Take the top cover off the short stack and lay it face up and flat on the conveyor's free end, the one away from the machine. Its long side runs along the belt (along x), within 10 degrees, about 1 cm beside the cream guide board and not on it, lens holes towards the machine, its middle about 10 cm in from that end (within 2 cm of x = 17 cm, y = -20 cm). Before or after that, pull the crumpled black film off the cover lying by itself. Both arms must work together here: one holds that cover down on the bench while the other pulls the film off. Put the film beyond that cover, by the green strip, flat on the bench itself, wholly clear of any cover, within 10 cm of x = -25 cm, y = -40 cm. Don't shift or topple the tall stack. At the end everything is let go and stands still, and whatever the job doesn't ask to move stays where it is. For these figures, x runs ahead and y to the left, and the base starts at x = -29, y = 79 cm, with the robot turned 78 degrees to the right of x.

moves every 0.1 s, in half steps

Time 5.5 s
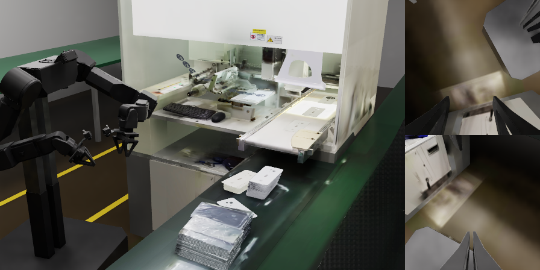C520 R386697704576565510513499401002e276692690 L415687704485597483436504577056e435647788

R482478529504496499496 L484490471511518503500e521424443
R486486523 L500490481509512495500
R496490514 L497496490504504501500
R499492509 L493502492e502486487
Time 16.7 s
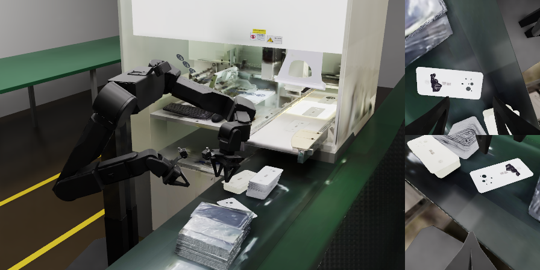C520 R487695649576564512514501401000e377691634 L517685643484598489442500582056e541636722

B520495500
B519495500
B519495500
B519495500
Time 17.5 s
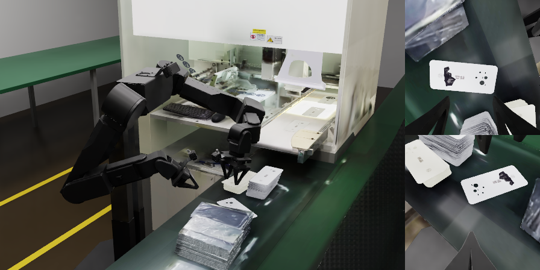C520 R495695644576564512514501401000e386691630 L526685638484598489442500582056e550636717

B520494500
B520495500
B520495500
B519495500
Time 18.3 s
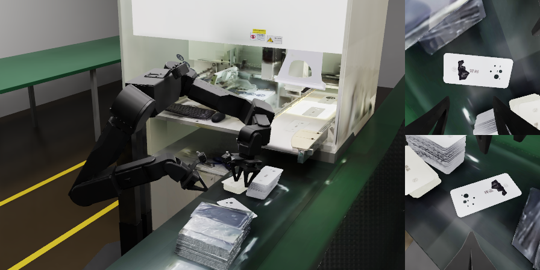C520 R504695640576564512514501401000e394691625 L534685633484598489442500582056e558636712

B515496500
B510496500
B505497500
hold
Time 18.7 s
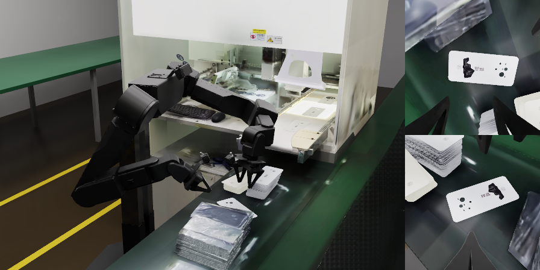C520 R506695638576564512514501401000e397691624 L537685632484598489442500582056e560636711

hold
hold
R514504510 L501516497
R529510518 L500530494
R553516535501498497500 L501556489501496497500e495504485
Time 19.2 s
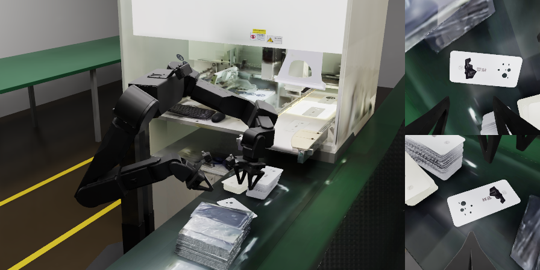C520 R510694640576564511514500401000e400693626 L537688630484598487442501581056e560637710

R567530544 L496574487502494499500e493506479
R558542542 L503574497506498498500
R545548534 L505562496
R520552517 L500556500
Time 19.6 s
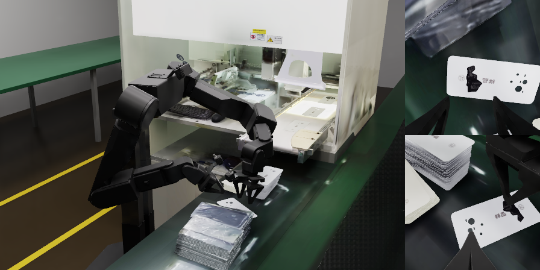C520 R520701646577563511515500401000e409697631 L537701629485598487441501581056e559640707

R509548510e504502480 L499544503e495510491
R501534504e500500475 L503526501e499496492
R497528503497494505500 L508518504505500496500
R499518498 L510506499
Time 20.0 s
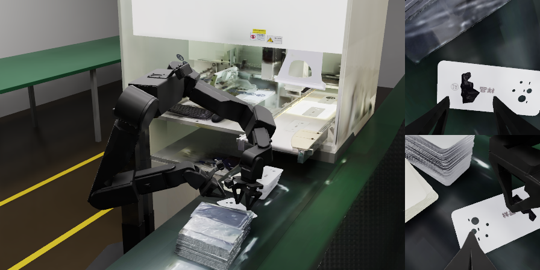C520 R520705648576564512515501401000e409697629 L535706629483598489441499580056e558642706

R501510497 L508502499
R501508497 L509500501
R501508497 L509500501
R501508497 L509500501
R501508497 L509500501
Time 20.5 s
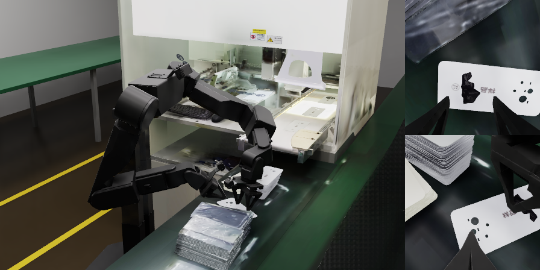C520 R520706647576564512515501401000e409697629 L536706629483598489441499580056e558642706

R499506498 L506500500
hold
hold
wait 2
R500504500
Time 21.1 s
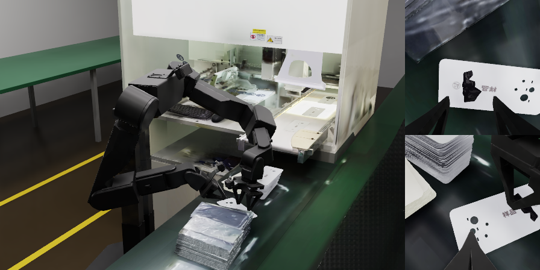C520 R520707647576564512516500401000e410697628 L536706629484598489440499580056e558641706

R500512500
R498518501
R496522501
R496524499
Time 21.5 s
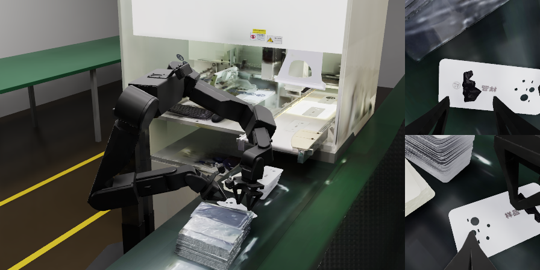C520 R521709647577563513516500401000e409697627 L536706629484598489440499580056e558641706

R496524499
R493518498
R493516498
R491516499
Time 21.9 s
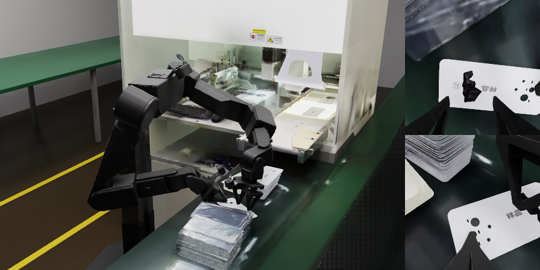C520 R522710648577562513516500401000e409697627 L536706629484598489441499580056e558641706

R491518499
R491518499
R491520499
R491520499
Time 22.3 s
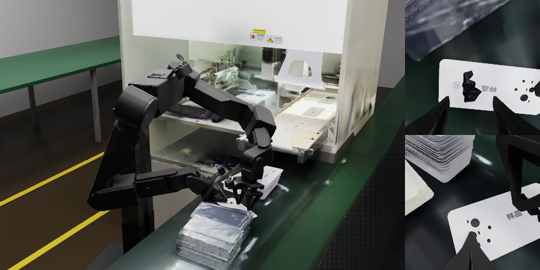C520 R522710648578562513516500401000e409697627 L536706629484598489441499580056e558641706

R491520499
R489522499
R489522499
R489522499
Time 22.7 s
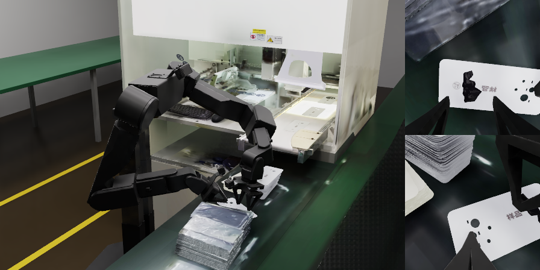C520 R522710648578561513516500401000e409697627 L536706629484598489441499580056e558641706

R489522499
R489522499 L500506500500498500500
R489524499 L500512500
R489524499500502506500 L496518501500498500500
R489524499500502506500 L494518502501496502500
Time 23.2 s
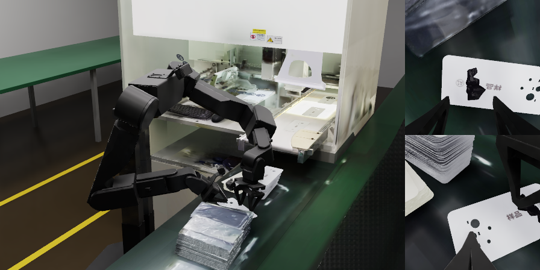C520 R522710648578561513516500401000e409697627 L538707629487598489439501580056e558642706

R489524499500500506500 L489520504
R489524499500500506500 L489518504
R489524497498502507500 L492516502
R489524497499502509500 L492516502
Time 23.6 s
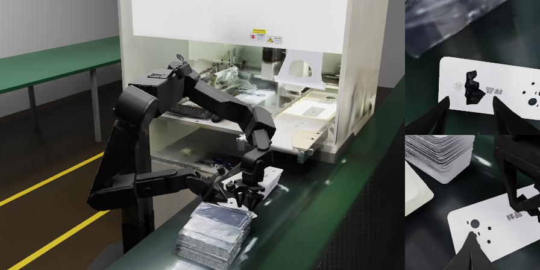C520 R522710648579561513516500401000e409697627 L538709629486598488439501579056e557643706

R487524500499502509500 L492516502
R489524499499502509500 L490518503
R489524499501500508500 L490516503
R489524499501500508500 L490516503
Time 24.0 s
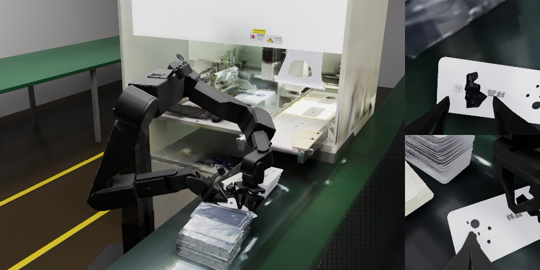C520 R522710648579561513516500401000e409697627 L538711628486598488438501579056e557644706

R489524497499502509500 L490516503
R489524499498502507500 L490518503
R487522500498500507500 L500500500500500500500
R487524500499500509500
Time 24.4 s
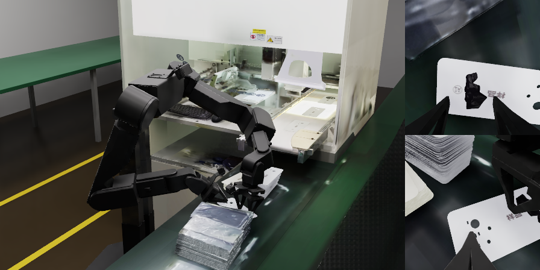C520 R522710648579561513516500401000e409697627 L538711628486598488439501579056e557644705

R489524499501502508500
R489522497501502508500 L496498501
R487522500499500509500 L494498502
R487522500499500509500 L494496502
R489522499501502508500 L495494504
R489522497498502507500 L495496504
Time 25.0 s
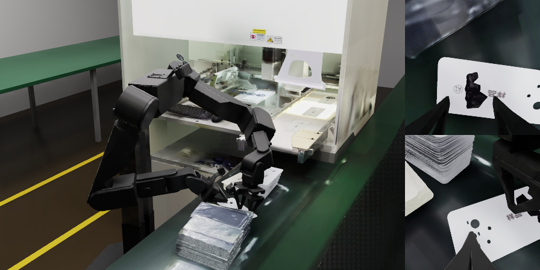C520 R522710648578561513516500401000e409697627 L538711628487598488439501579056e557644705

R489520499498500507500 L497498503
R487520500501500508500 L497500503
R489518499501502508500 L497500503499500503460
R489518497498502507500 L497500503499500503460
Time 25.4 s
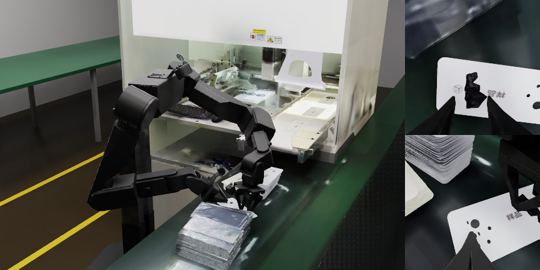C520 R522710648578561513516500401000e409697627 L538711629487598489439501579031e557644705

R489518499498500507500 L495500504499500503460
R487518500500500506500 L495500504499500503480
R489518497500502506500 L499500504501500502482
R489518497498502507500 L499500504500500500482
R487516500500500506500 L501500502500500500482
R489516499500500506500
R489516497498502507500
R489516497498502507500
R489514499500500506500
R489516499500500506500
R489516497500502506500
R489516499500502506500
R489516499500500506500
R489516499500500506500 L501494502
R489516499498502507500 L501490502
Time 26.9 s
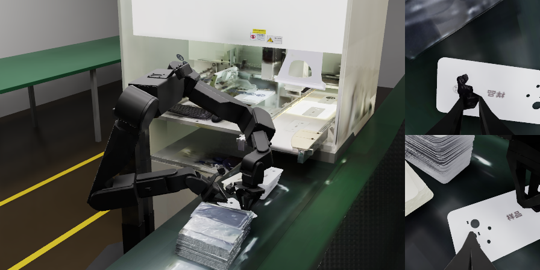C520 R522710648578561513516500401000e409697627 L537710629487598489439501579019e557644706

R489516499500502506500 L503476501
R489516499500500506500 L513462500
R489516499500500506500 L541454497499494498490
R489516499500502506500 L560454496499488498490
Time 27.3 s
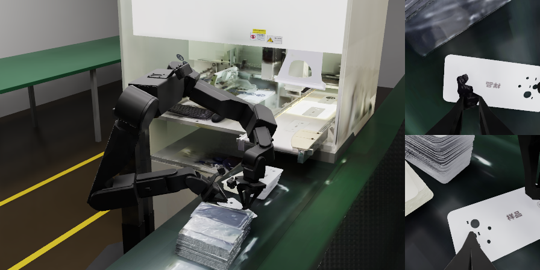C520 R522710648578561513516500401000e409697627 L539704628485598488439500579019e558640706

R489516499500502506500 L584472494499468498490
R489516499500500506500 L601488495502450499490
R489516499500500506500 L605502500503444501490
R489516499500502506500 L602506499502446499490
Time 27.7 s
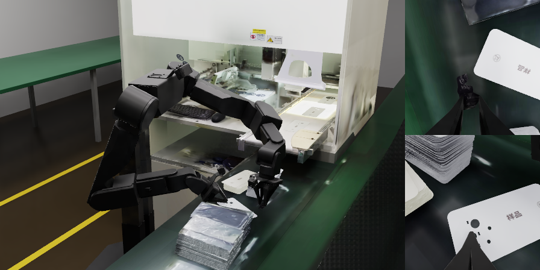C520 R522710648578561513516500401000e409697627 L555702626490598485418500558019e560637707

R489516499500502506500 L587516497503464501490
R489516499500500506500 L573526500501482502490
R489516499500500506500 L558532496502488499490
R489516499500502506500 L536530488502494499490
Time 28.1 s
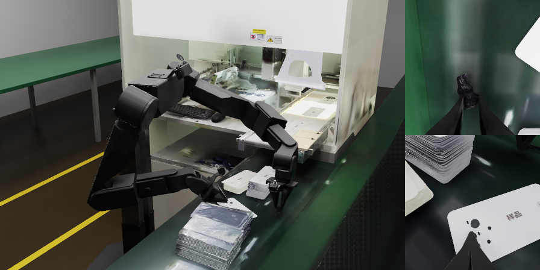C520 R522710648578561513516500401000e409697627 L568707628491598484411499546019e559637707

R489516499500502506500 L511522482
R489516499500500506500 L502518487
R489516499500500506500 L499512492
R489516499500502506500 L498510492
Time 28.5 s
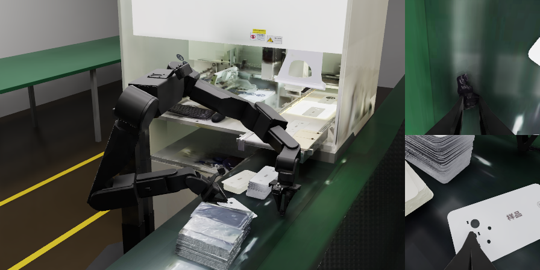C520 R522710648578561513516500401000e409697627 L570709627491598483411500545019e559637705

R489516499500502506500 L493508492
R489516499500500506500 L491508492
R489516499500500506500 L491508490
R489516499500502506500 L491508490
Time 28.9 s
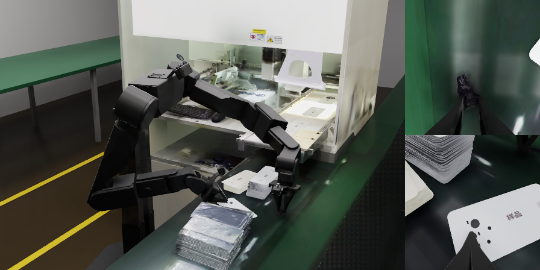C520 R522710648578561513516500401000e409697627 L570709626491598484411500546019e559638704

R489516499500502506500 L494506494
R489516499500500506500 L497504499
R489516499500500506500
R489516499500502506500
R489516499500502506500
R489516499500500506500
R489516499500500506500
R489516499500502506500 L500500500500500500524
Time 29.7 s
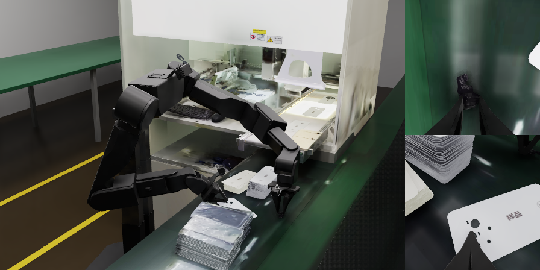C520 R522710648578561513516500401000e409697627 L569710626491598484411499546021e558638703

R489516499500500506500 L500500500500500500524
R489516499500500506500 L500500500500500500520
R489516499500502506500
R489516499500500506500
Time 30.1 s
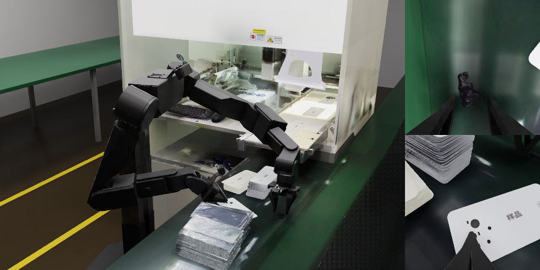C520 R522710648578561513516500401000e409697627 L569710626491598484411499546042e558638703

R489516499500500506500
R489516499500502506500
R489502499500500506500 L500482500
R489490499500500506500 L500466500
R485468486499502504500 L478436511
R481446474 L462414525
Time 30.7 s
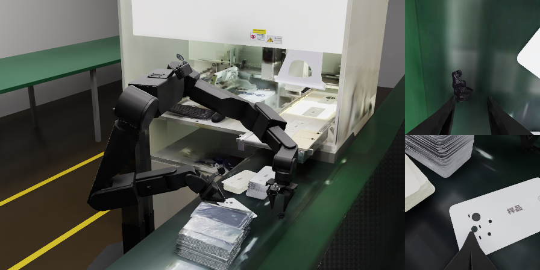C520 R519708647574566513517501401000e408697626 L566705628491599488410497544042e559637706

R463436443499506496500 L442406548493506498500
R444440411497510497500 L429412561493504498500
R432452400494512502500 L412432573496512495509
R436452405496510501500 L408450578498520494509e514454577
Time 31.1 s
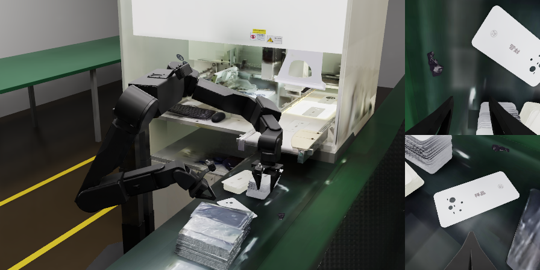C520 R509700633574566511513503401000e400692617 L553693639493599487411500545048e562635722

R448454424497508499500 L407468589500524494515e513446572
R456464434493508498500 L419480608508524487511
R471472461497506499500 L415486607507522489516
R479480473 L409492607508524491511e500470559
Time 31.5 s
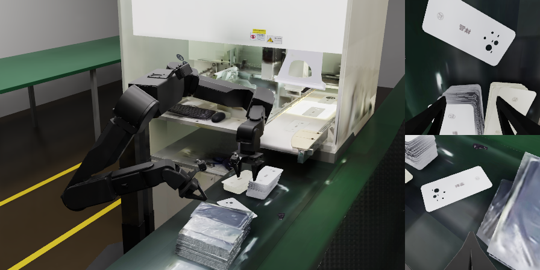C520 R502695623574567508509501400000e392685609 L538690657498600492417503556067e563629734

R491484486 L409498603508524493516e500466546
R493490492 L424496602509524489512
R494492496 L453510574504516494508
R495492497 L470530558503510501500e498486526
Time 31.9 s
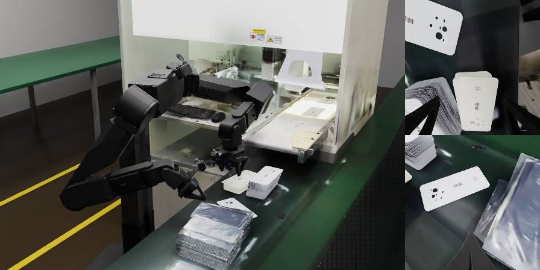C520 R502694622574567507509501400000e391684608 L525693672503600496426505567082e562627740

R494492496 L495540535e501482510
R497494497 L514536529
R499496498 L521520514
L519516513501494497500
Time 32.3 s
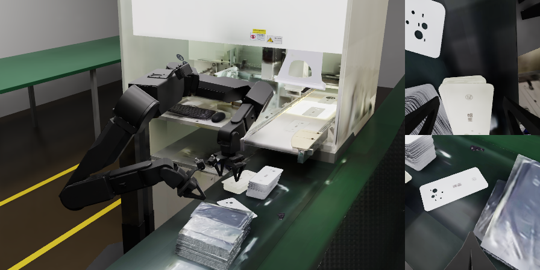C520 R501693621574567507508501400000e391684608 L525699674503600496428505569082e563626740

L514508510e503482501
L506504513e502480499
L510496511
L507492502
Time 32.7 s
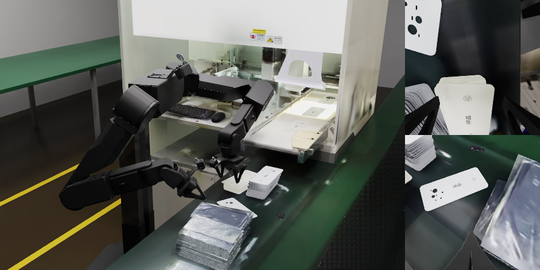C520 R501693621574567507508501400000e391684608 L525701676503600497427504568082e563625740

L505492503
L505492503
L505494503
L503496503
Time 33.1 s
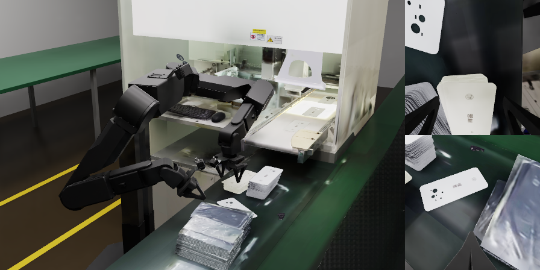C520 R501693621574567507508501400000e391684608 L526701676503600497427505568082e563624740

L501498504
L501498504
hold
hold
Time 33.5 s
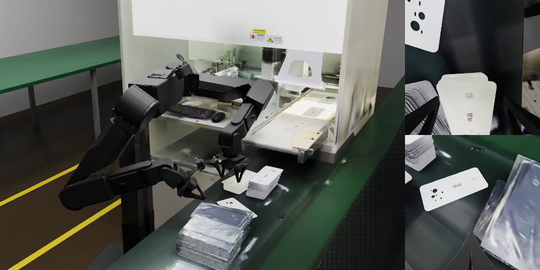C520 R501693621574567507508501400000e391684608 L527701676503600497426505567082e563624740

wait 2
L502504499
L503510501
L503516503
L502520506e501496491
L504516505e503494491
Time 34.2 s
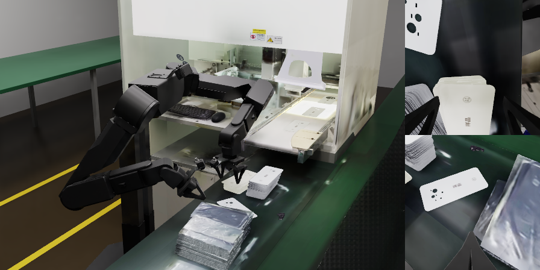C520 R501693621574567507508501400000e391684608 L526703677501600496426504567082e563624740

L508508504
L507502496
L504504494
L504504494
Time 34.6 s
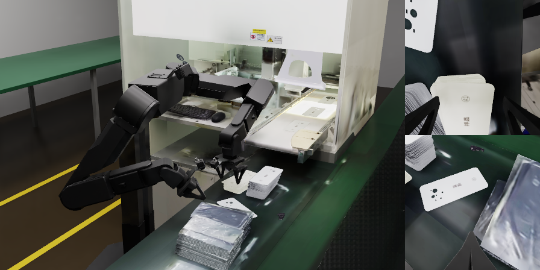C520 R501693621574567507508501400000e391684608 L526703677502600497426504567082e563623740

L503504495
L501502497
hold
L501502497
L503504497
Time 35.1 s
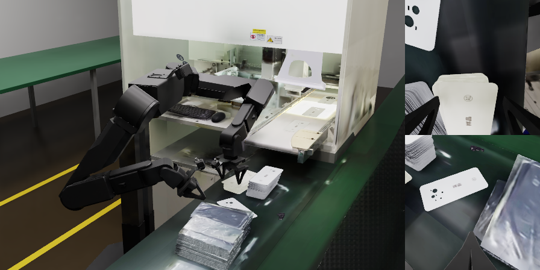C520 R501693621574567507508501400000e391684608 L527703677503600497425504567082e563623740

L501502496
hold
L497500497
L497500497
L497500497
L497500497
L497500497
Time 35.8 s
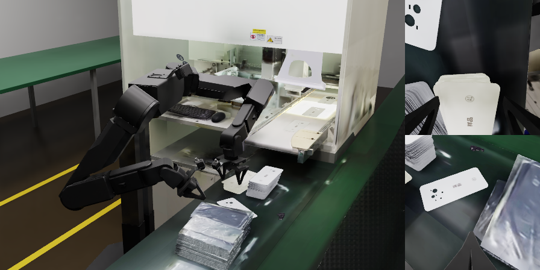C520 R501693621574567507508501400000e391684608 L528703677503600497426504567082e563624740

hold
hold
hold
L500504500
L499508498
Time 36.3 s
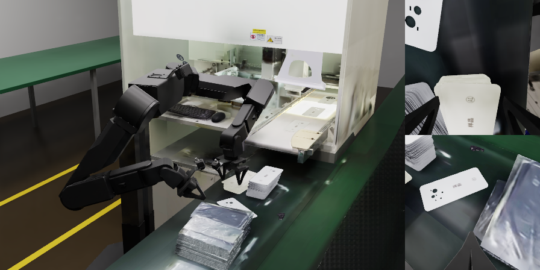C520 R501693621574567507508501400000e391684608 L528704676503600497426505567082e563624740

L500508500
L498508501
L496510501
L494512502
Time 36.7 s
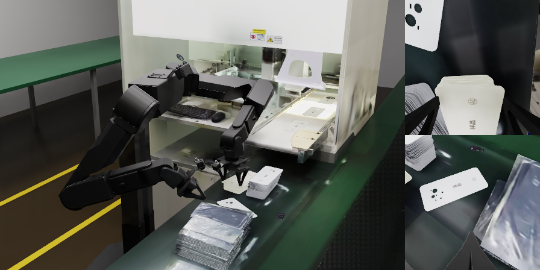C520 R501693621574567507508501400000e391684608 L528705676504600496426505567082e563624739

L494512502
L496510501
L496506501
L496506501
L496506501
L496506501
L500500500
hold
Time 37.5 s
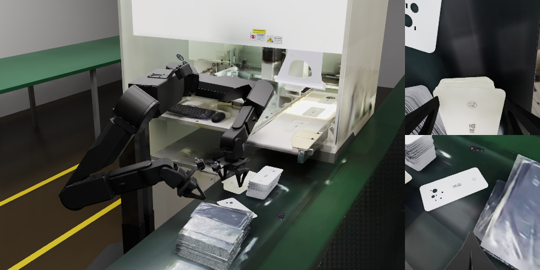C520 R501693621574567507508501400000e391684608 L528706676504600496426505567082e563625739

L500498500
L500496500
L502494499
L502494499
L502494499
L502496499
L502496499500500500484
L500496500500500500484
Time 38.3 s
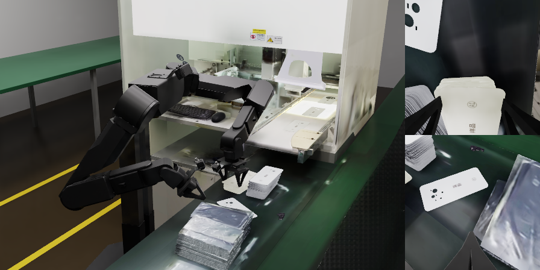C520 R501693621574567507508501400000e391684608 L529706676504600496426505567073e563625739

L498498501500500500492
hold
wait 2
L496490501500500500506
L496482501
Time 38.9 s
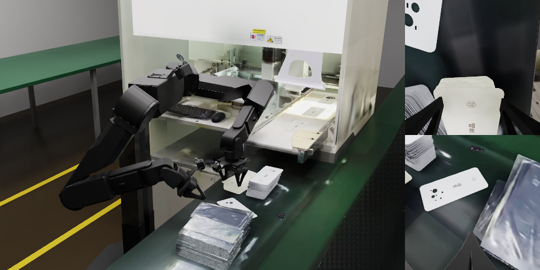C520 R501693621574567507508501400000e391684608 L528705676503600497426504567071e563624739

L494458506
L490436509
L490406507
L493392511495496497500
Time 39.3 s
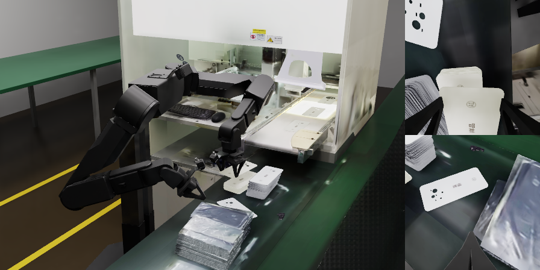C520 R501693621574567507508501400000e391684608 L526693677502600500425502567071e563616740

L501380508494494496500
L499380509496494499500e488384523
L514392512495494497500e481378531
L533404525498494492500
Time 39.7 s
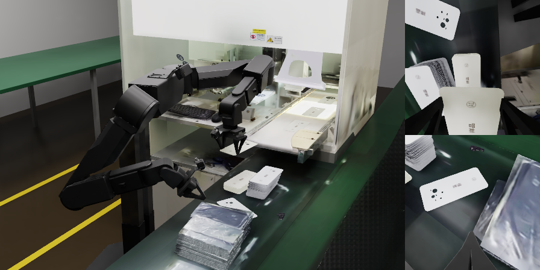C520 R501693621574567507508501400000e391684608 L526670678502600498423502563071e561597745

L557452553499488498500
L584482565497488497500
L606496573499482498500e453476608
L620498571499478496500e453476589
